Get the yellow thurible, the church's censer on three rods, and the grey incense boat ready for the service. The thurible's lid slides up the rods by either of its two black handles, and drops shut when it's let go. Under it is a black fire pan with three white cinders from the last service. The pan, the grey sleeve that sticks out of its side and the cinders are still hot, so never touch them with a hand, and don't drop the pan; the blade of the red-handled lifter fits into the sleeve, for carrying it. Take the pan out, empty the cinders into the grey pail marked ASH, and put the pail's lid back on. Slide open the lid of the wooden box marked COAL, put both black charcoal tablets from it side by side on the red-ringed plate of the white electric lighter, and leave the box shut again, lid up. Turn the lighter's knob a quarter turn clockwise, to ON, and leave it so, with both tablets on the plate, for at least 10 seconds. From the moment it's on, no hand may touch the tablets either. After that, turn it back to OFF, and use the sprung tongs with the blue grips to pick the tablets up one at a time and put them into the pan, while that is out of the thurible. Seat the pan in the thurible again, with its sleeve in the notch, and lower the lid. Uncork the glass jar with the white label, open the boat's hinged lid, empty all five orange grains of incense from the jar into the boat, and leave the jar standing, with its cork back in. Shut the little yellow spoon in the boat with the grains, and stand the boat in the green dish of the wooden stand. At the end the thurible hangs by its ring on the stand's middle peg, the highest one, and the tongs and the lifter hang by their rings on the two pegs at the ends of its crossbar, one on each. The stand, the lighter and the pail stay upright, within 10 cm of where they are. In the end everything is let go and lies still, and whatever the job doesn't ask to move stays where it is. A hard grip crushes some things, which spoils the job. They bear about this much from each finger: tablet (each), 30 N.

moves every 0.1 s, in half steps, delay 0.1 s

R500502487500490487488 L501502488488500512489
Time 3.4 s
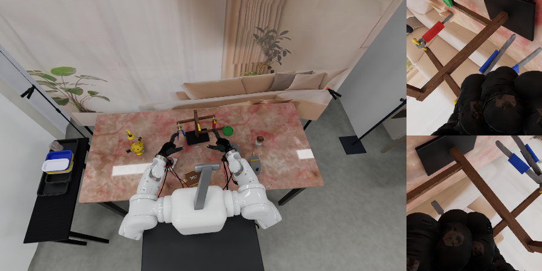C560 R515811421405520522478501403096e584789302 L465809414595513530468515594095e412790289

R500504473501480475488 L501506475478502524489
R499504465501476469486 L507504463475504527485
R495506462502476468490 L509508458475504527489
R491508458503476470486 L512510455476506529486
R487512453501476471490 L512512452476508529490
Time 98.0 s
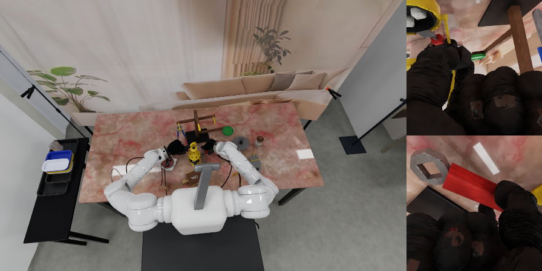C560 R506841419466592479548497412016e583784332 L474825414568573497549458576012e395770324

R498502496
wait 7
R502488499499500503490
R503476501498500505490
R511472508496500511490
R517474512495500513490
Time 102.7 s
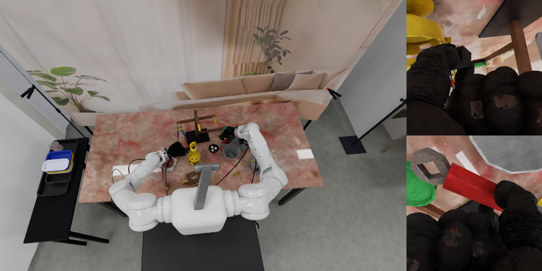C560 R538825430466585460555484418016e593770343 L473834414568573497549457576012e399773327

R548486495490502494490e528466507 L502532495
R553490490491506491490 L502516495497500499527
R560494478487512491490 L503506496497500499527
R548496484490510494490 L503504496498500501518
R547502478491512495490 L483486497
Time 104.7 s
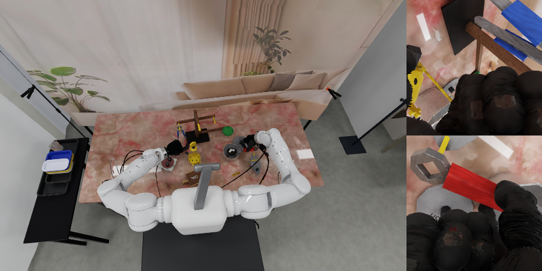C560 R571823414457577453517456412016e612758328 L464825420527590535575458550059e389763324

L501482515525504526500
L502484514525504526500
L501484517525504526500
L501484517525504524500
L501486517525504526500
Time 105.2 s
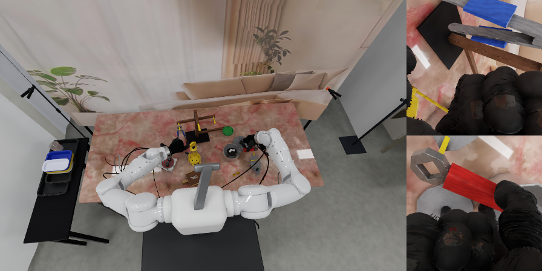C560 R571823413457577453517455412016e612758328 L464821425508583555586467538060e388761325

L505488515525504526500
L507488514525504524500
L507488514525504524500
L505490515525504526500
L507490514525504524500
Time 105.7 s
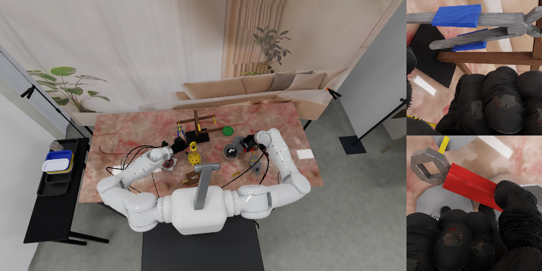C560 R571823413457577453517455412016e612758328 L463818429492568573594480529060e388760327

L506494508513502514500
L503496507513502514500
L501496511520504519500
L503498507516502515500
L500500509517502516500
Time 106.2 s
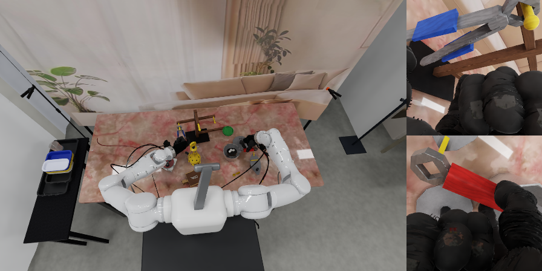C560 R571823413457577453517455412016e612758328 L464816432484553584597491524060e390760329

L501498511522502523500
L499500507514502515500
hold
hold
hold
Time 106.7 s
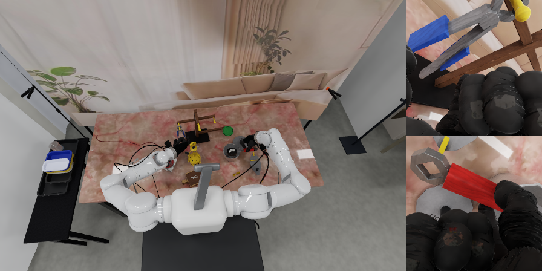C560 R571823413457577453517455412016e612758328 L464815434480541589598500522060e391761330

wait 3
R497506490490512507490
R496512482481522511490
R497514479477526513490
R494510478477528513490
R494510478476528514490
R494510478476526516490
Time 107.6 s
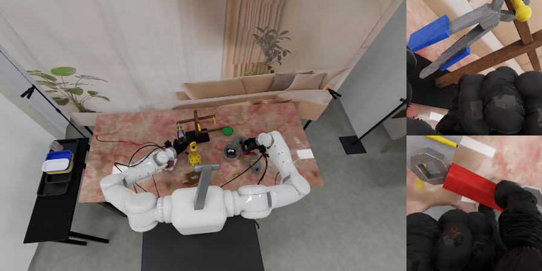C560 R570826409440563451505442419016e612759327 L464815434480541589598500522060e391761330

R493510481478526515490
R492508479477526513490
R490506478477526513490
R490506478477526513490
R488504479476526514490
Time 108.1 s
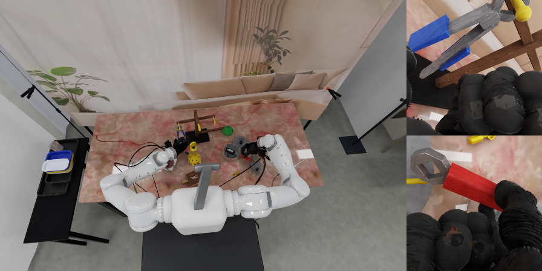C560 R567827403422544456496426433016e612761325 L464815434480541589598500522060e391761330

R486504480476528516490
R487502482478528515490
R487502482477526513490
R485500483477524513490
R483498484478526515490
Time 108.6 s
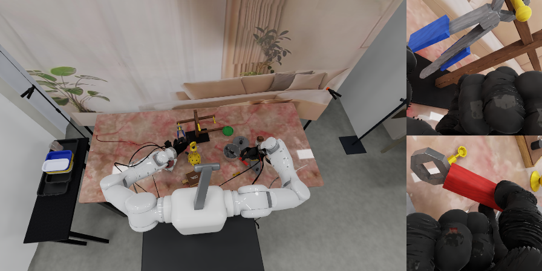C560 R563828399408525470493413451016e612762321 L464816434480541589598500522060e391761330

R481498484476526516490
R482498486476526514490
R481496487477526513490
R481494489477526513490
R481494489478526515490
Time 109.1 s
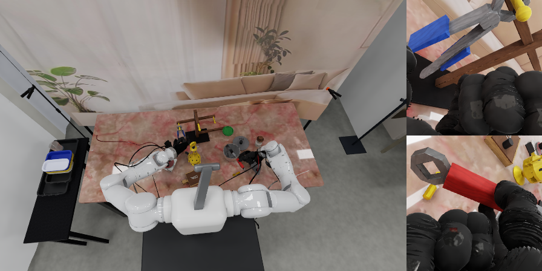C560 R559827396401508490495404472016e611764317 L464815434480541589598500522060e391761330

R482494491478526515490
R484496490481524516490
R485498492485522516490
R486502493488520517490
R486502493489518519490
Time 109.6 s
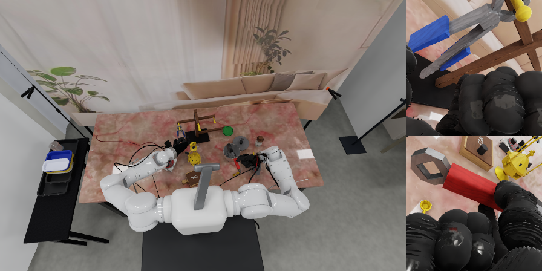C560 R554826394401494511505401489016e610768311 L464815434480541589598500522060e391761330

R489504496492518520490
R492506497496518520490
R491508495496518520490
R491508495496516520490
R491506495497516521490
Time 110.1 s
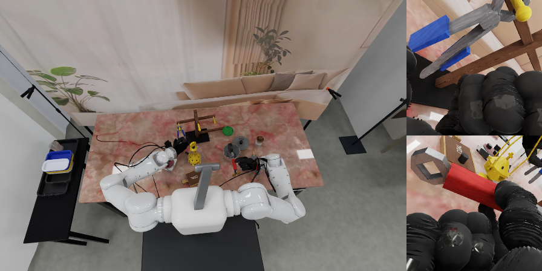C560 R551826393406478526521402492016e606773305 L464815434480541589598500522060e391761330

R492504497497518521490
R492506497496518520490
R490506498496518520490
R490504498497516521490
R490504498497516521490
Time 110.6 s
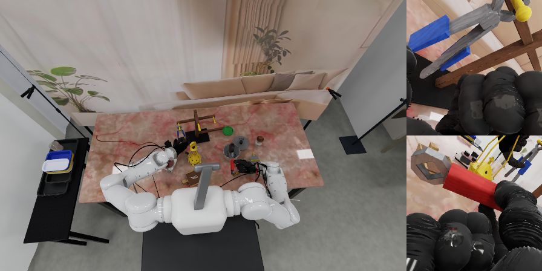C560 R549827392417463540537408490016e600778299 L464815434480541589598500522060e391761330

R490502498494518520490
R490502498496518520490
R495502498497510512490
hold
hold
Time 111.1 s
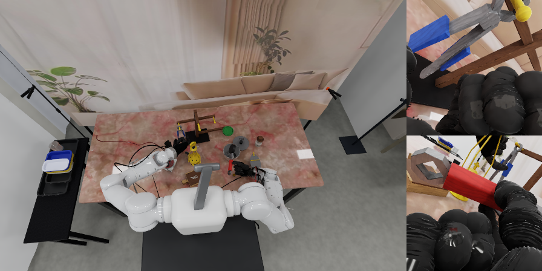C560 R547828392428453551548413488016e594782295 L464815434480541589598500522060e391761330

R501496502
R501496502
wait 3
R504498500503490488490
R512498501504480476490
R518492505506476471490
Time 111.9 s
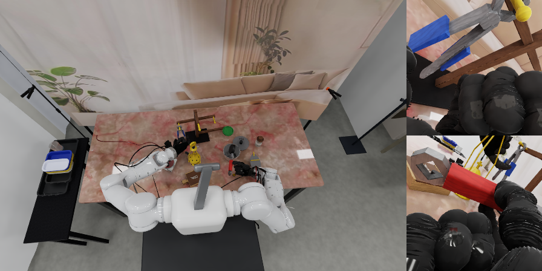C560 R547828392424456547544411489016e596781296 L464815434480541589598500522060e391761330

R518492505508476470490
R516492506506474471490
R516492506506474471490
R516488510508476470490
R515486508506476471490
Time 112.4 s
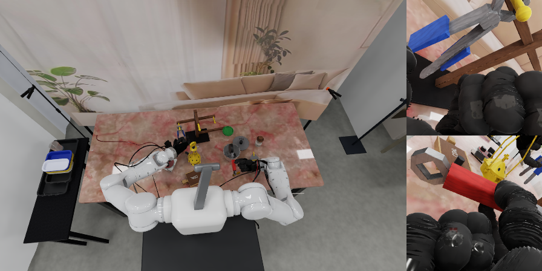C560 R551827392407477527522403492016e605774305 L464815434480541589598500522060e391761330

R511476513509476472490
R507470519509478473490
R500456529514478478490
R495448536517478481490
R488440545523478483490
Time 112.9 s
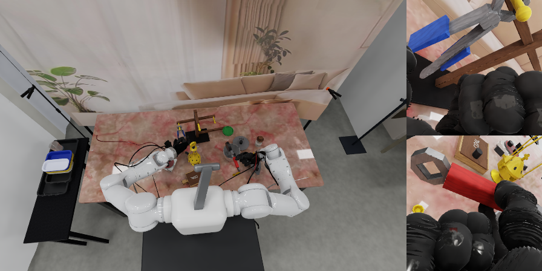C560 R553821396400497507502401487016e610767314 L464815434480541589598500522060e391761330

R481436553526478485490
R477442560526478485490
R474450561528476484490
R470462563529476486490
R467472565529476486490
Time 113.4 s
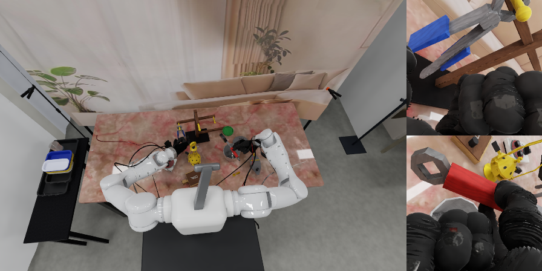C560 R548808409402512487493407465016e609763327 L464815434480541589598500522060e391761330

R464486564527478487490
R463492562527478487490
R461506557527478487490
R458512556527478487490
R457522554527478487490
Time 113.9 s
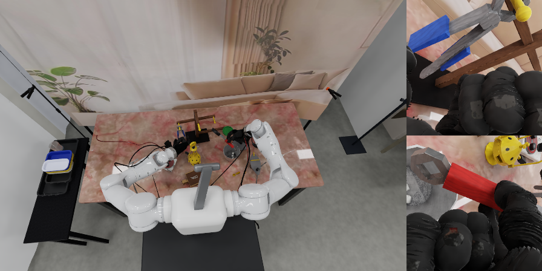C560 R540808423408530473491419442016e601763340 L464815434480541589598500522060e391761330

R456526552527478487490
R456536548527478487490
R454540544527478487490
R470524525516488492490
R468526522516488492490
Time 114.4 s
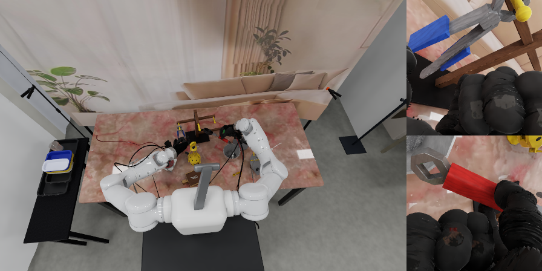C560 R530816434419547465495436424016e591765350 L464815434480541589598500522060e391761330

R465540530523484487490
R468530517514488493490
R466532516516486492490
R463544524524484486490
R465532510514488491490
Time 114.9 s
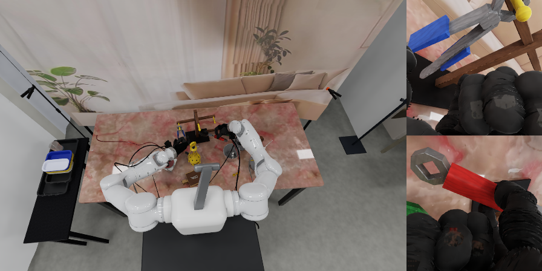C560 R523825440428560466500450413016e585767353 L464815434480541589598500522060e391761330

R463532507516486492490
R460542515525482488490
R466534503514488491490
R463532496514488491490
R456540501524484486490
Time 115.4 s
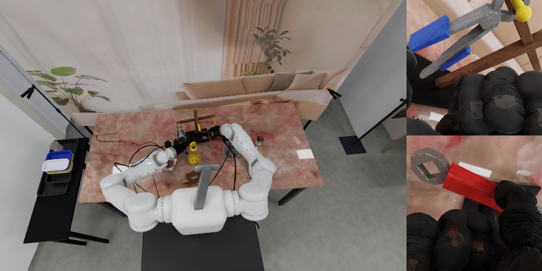C560 R514833443437571468507464407016e579769355 L464815434480541589598500522060e391761330

R440548486526478485490
R440548476526478485490
R443536469524480486490
R448528465521484488490
R458520472517486490490
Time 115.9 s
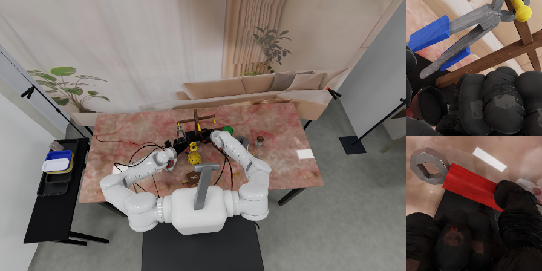C560 R501843440452585478519485403016e574772353 L464815434480541589598500522060e391761330

R467512473512490492490
R474506477511492495490
R479504479509492496490
R485506483507494497490
R489504487505496497490
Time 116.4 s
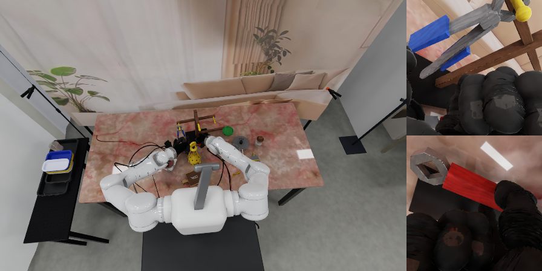C560 R494845434459590483526494404016e574774352 L464815434480541589598500522060e391761330

R492504488505496496490
R492502488505496496490
R490504489505496497490
R493504490
R497504493
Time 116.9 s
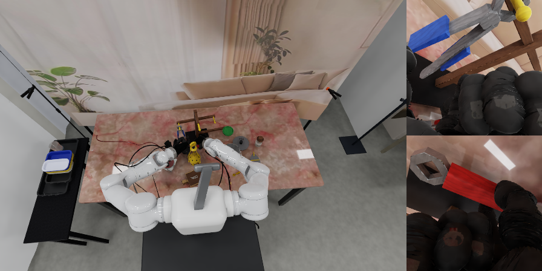C560 R491845432462591486529497404016e574775351 L464815434480541589598500522060e391761330

hold
hold
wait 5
R503508501
R503518501501500497490
R501516497
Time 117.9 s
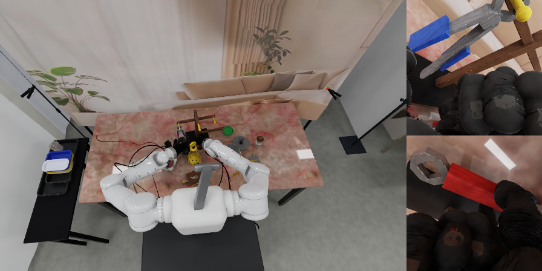C560 R491846432462592487529498404016e573776350 L464815434480541589598500522060e391761330

R496512495
R497512499
R499514498
R499514498
R497516499
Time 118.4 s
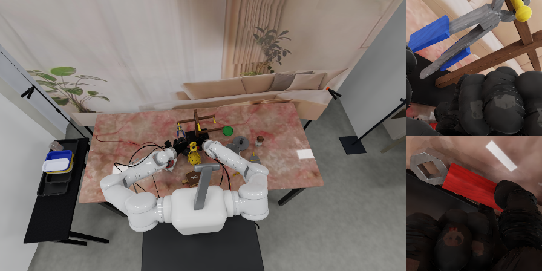C560 R492849431463592487529498404016e572776350 L464815434480541589598500522060e391761330

R497516499
R498510496
R498504496
hold
hold
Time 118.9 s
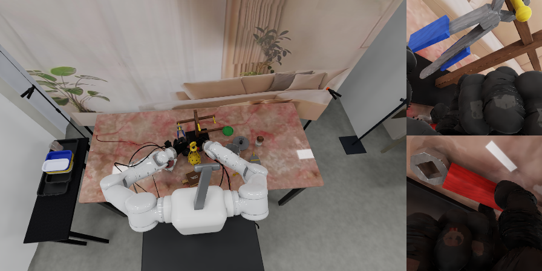C560 R492852431463592487529498404016e571777350 L464815434480541589598500522060e391761330

L499502512500498500500
L495502522
L497498526
L496496524
L499496521
L500498513
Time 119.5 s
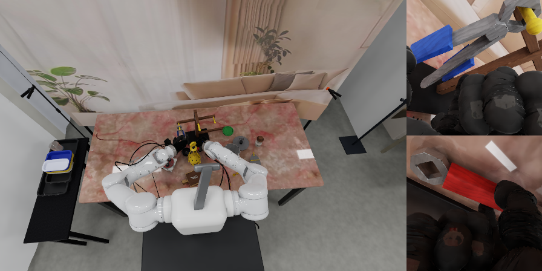C560 R491852431463592487529498404016e571777350 L463816438479541589597500523060e393761332

L501496511
L500498513
L499496516
L499496516
L501496511502498499475
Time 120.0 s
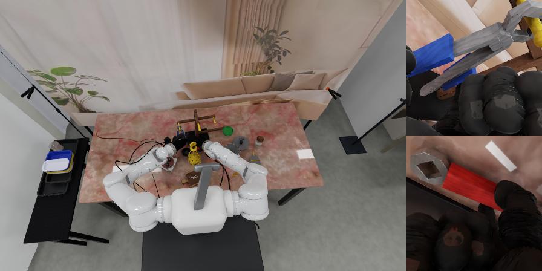C560 R491852431463592487529498404016e571777350 L462816441479541589597500523060e394761333

L502496504502498499475
L503498501499500498489
hold
hold
hold
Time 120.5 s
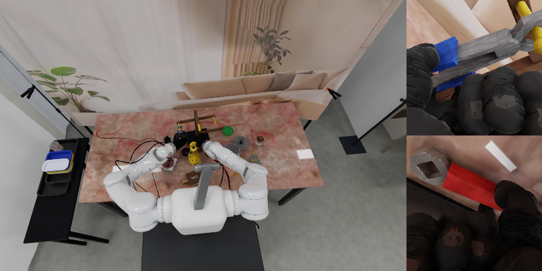C560 R491852431463592487529498404016e571777350 L462816442479541589597500523037e394761334

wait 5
L496500497
L490500498
L490500498
L495498498
hold
hold
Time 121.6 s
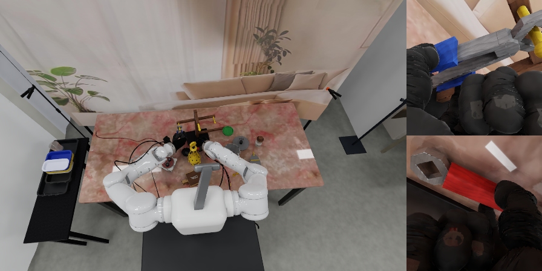C560 R491852431463592487529498404016e571777350 L461816442479541589597500523037e394761333

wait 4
L500500496
L498500492
L502502481
L505502473
L508502470
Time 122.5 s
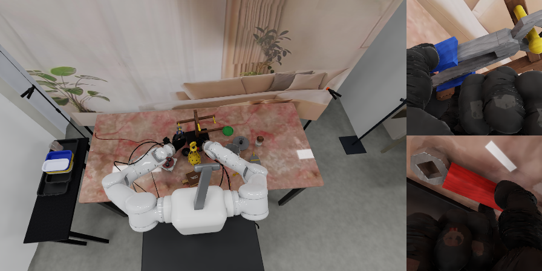C560 R491852431463592487529498404016e571777350 L461815440479541589597499524037e392761332

L506504475
L506504480
L503504488
L503504488
L502502486
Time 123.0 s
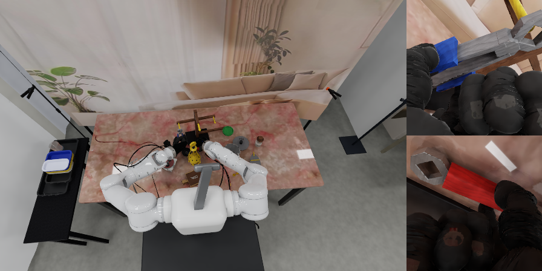C560 R491852431463592487529498404016e571777350 L462815435479541589597499523037e391761330

L505502482
L503504483
L503504488
L502504495
hold
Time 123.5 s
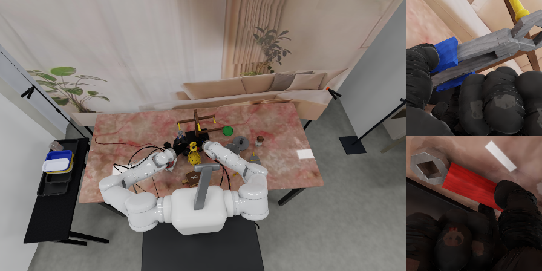C560 R491852431463592487529498404016e571777350 L463815432479541589597499523037e389761328

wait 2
L485506487492490493500
L469510477482482486500
L462506472478480482500
L460500472480478481500
L459498471480478481500
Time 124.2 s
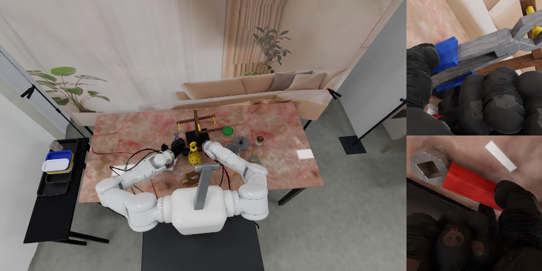C560 R491852431463592487529498404016e571777350 L457817427474555580593493536037e387760324

L461498470480480481500
L459496471481480483500
L458496472479478484500
L458496472478478482500
L458494472480478481500
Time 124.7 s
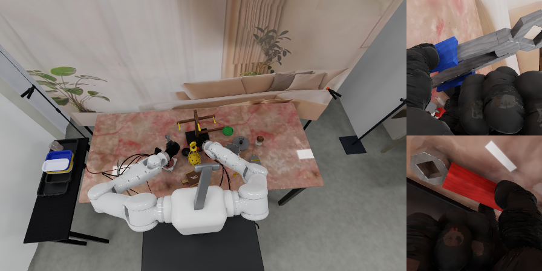C560 R491852431463592487529498404016e571777350 L447818419471574561582487555037e381756316

L458496472481478483500
L458498472481480483500
L460500472481480483500
L459502475479478484500
L464508475478478482500
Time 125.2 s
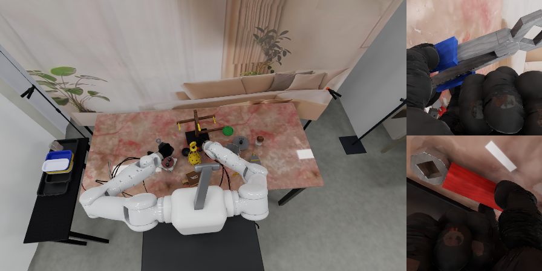C560 R491852431463592487529498404016e571777350 L436818412475589539567487573037e377751310

L465510477481478483500
L467516478481478483500
L470518479481478483500
L470522483481478484500
L474524488482482486500
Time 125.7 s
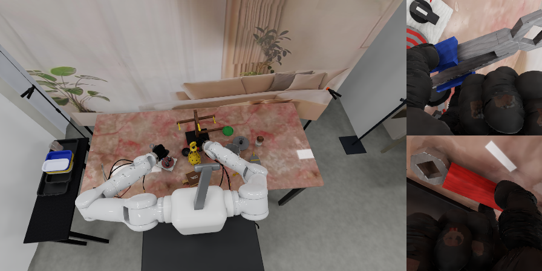C560 R491852431463592487529498404016e571777350 L429823405485597517550493587037e375748307

L480520492488486488500
L487518495492490493500
L491516495493492495500
L495514498493492495500
L493512499493492495500
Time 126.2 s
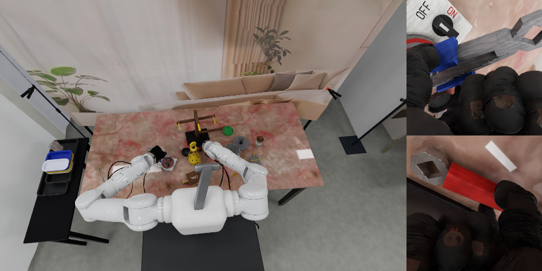C560 R491852431463592487529498404016e571777350 L426828403492600505540498592037e375748306

L495512498495492494500
L493514499496494495500
L496512500496496495500
L498504501
hold
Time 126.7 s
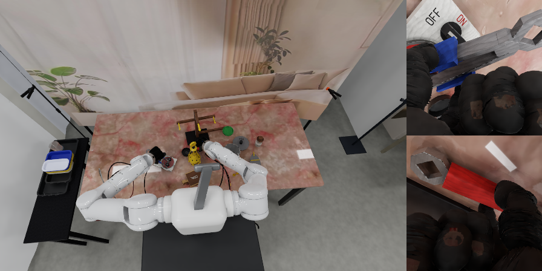C560 R491852431463592487529498404016e571777350 L424831402496600500535501594037e376750307

hold
hold
L501510502
L501522502
L500528500
L499530498
